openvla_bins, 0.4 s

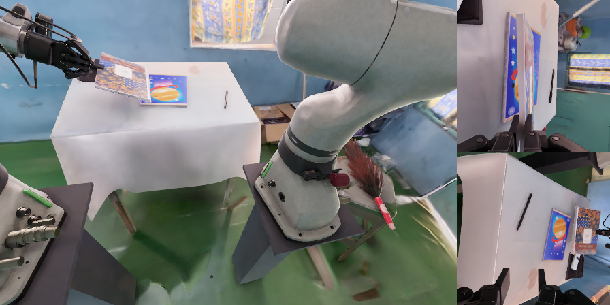R 206 -480 738, -75 62 23, -52 -35 -78, 35. L -415 -270 641, 81 16 56, 51 -67 -54, 9. Camera 445, 12 -67 -73

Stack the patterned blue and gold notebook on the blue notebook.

128 128 128 128 128 128 101 163 114 150 127 136 137 0
